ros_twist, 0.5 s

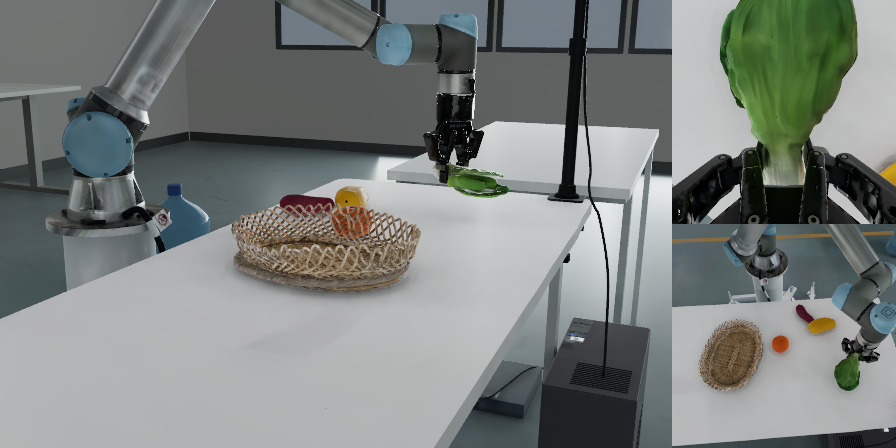R 402 569 69, -1 0 -100, -13 -99 0, 40. Camera 1489 -601 363, -76 61 -24, 62 78 0

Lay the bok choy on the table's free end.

twist: {linear: {x: -0.104, y: 0.104, z: -0.030}, angular: {x: 0.00, y: 0.00, z: 0.06}}
gripper: {position: 0.000}
